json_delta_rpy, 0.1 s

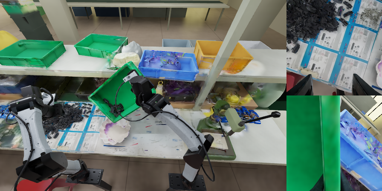R 390 -25 448, 98 6 -21, 18 -75 63, 10. L 245 449 301, 43 15 -89, 33 -94 0, 47. Camera -121 -59 880, 68 4 -74, 5 -100 0

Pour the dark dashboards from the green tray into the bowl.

{"right": {"position": {"x": -0.1, "y": 4.8, "z": -0.4}, "rotation": {"roll": -0.5, "pitch": -1.0, "yaw": 0.8}, "grip": 0.00}, "left": {"grip": 0.49}}
